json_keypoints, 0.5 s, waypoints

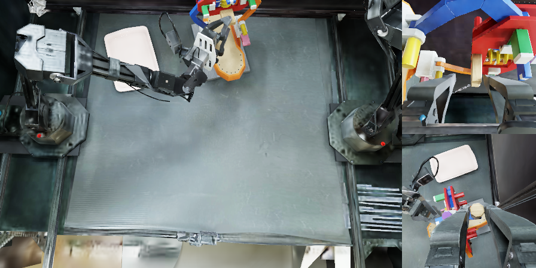R 322 -36 378, 0 70 -71, 100 -2 -2, 17. L 236 -44 205, 87 -49 0, 1 2 100, 39. Camera -284 22 937, 28 0 -96, 2 -100 1
{"right": {"points": [321.0, -120.0, 463.1, 303.1, -35.2, 378.1, 339.9, -36.0, 377.5]}, "left": {"points": [131.7, 14.4, 205.1, 236.8, -43.8, 234.4, 236.0, -44.8, 175.2]}}

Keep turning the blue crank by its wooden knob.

{"right": {"points": [321.1, -119.9, 463.3, 311.7, -35.3, 378.2, 331.7, -35.7, 377.9]}, "left": {"points": [85.2, 40.1, 207.4, 191.0, -16.0, 238.0, 187.7, -22.8, 178.9]}}
